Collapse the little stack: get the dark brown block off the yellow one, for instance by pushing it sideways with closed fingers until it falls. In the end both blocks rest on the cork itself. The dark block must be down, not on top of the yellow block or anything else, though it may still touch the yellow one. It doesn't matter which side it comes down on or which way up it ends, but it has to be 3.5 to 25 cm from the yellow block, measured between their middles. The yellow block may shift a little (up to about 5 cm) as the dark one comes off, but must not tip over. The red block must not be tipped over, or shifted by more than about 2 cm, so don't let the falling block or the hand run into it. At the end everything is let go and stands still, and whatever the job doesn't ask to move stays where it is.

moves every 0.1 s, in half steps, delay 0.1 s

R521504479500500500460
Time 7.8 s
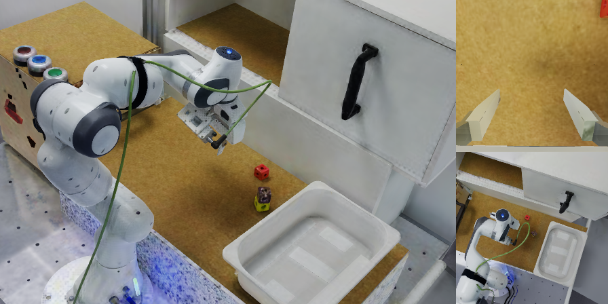C540 R508774587493599509565511425080e432684497

R542510458500500500460
R545510455500500500460
R541510459500500500460
R541510459499500498468
R542510458500500500487
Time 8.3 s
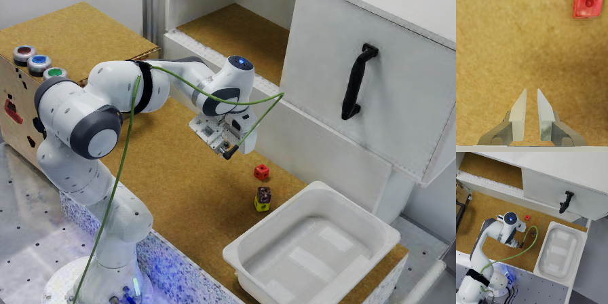C540 R518776577493599509565511425000e433684497

R542510458
R540508464
R541508461
R523504478
R517502485
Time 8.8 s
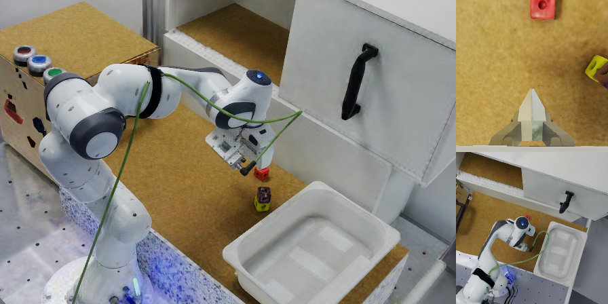C540 R528778567492599509565512425000e435683498

R518502483
R523504478
R519504484
R515502489
R513502490
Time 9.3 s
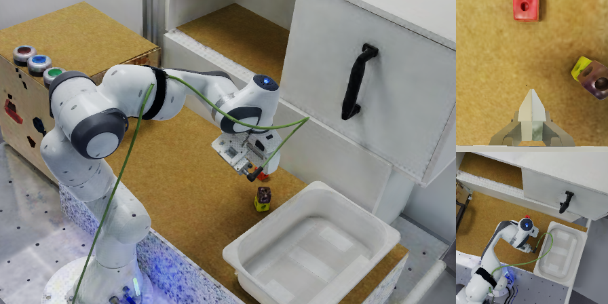C540 R531779563492599509565512425000e437683499

R512502488
R511502490
R513502490
R510502493
R505502497
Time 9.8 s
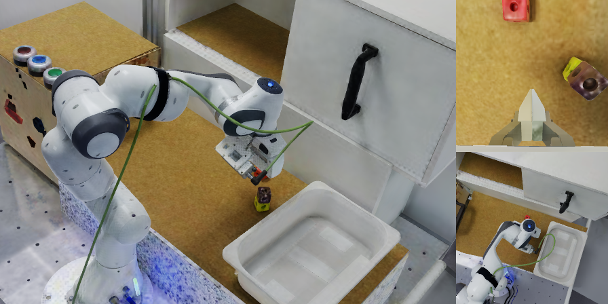C540 R534780561492599509565512425000e438683499

hold
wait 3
R509518491
R517536485
R527542477
R529532478
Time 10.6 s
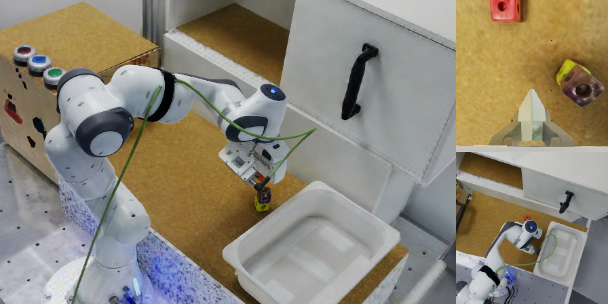C540 R537786558492599509565511425000e441682501

R532514474
R537506472
R540500468
R540498468
R538496469
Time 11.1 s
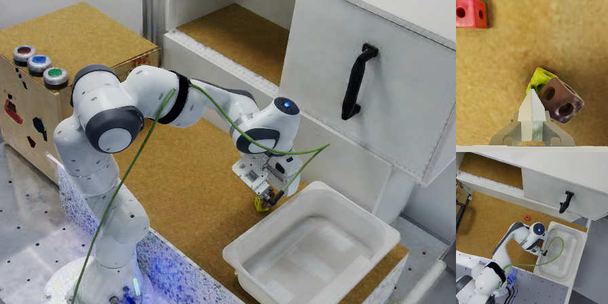C540 R547788551493599509565511425000e446682504

R538496469
R526476479500500500540
R515458489500500500540
R501440511501498502540
R494440525501500502540
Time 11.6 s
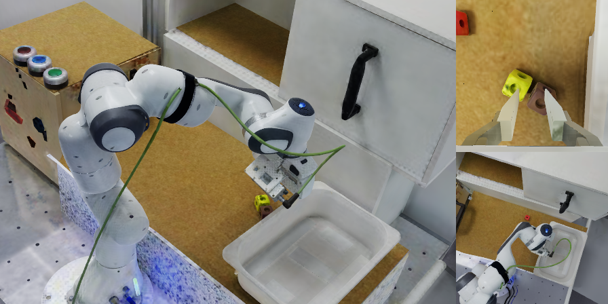C540 R553780547493599509566511425046e449682505

R492446544500500500534
R491452551500500500518
R491458553501502502505
R491460553
R495478531
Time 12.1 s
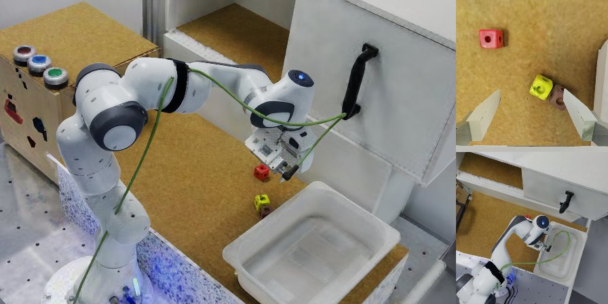C540 R551768560493599509565512425079e448682505

R497494508
R502504495
R501500497
hold
hold
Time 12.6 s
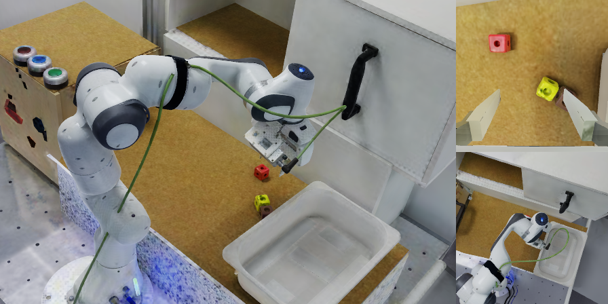C540 R551767561493599509565512425079e448681506

hold
hold
hold
hold
hold
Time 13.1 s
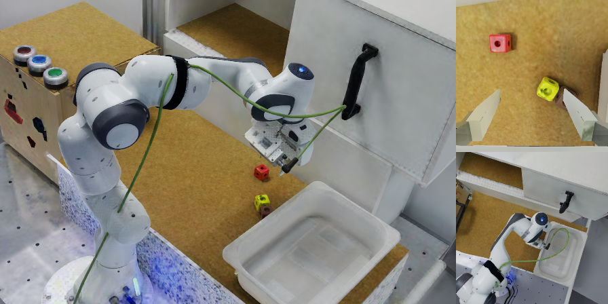C540 R551767561493599509565512425079e448681506

hold
hold
hold
hold
hold
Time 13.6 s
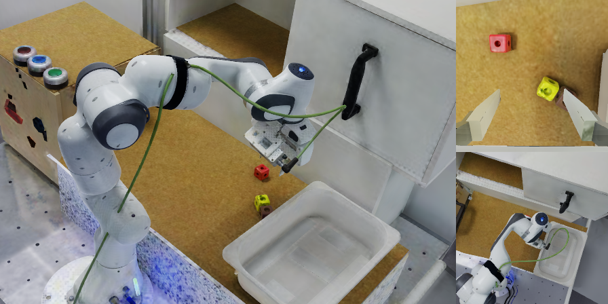C540 R551767561493599509565512425079e448681506

done
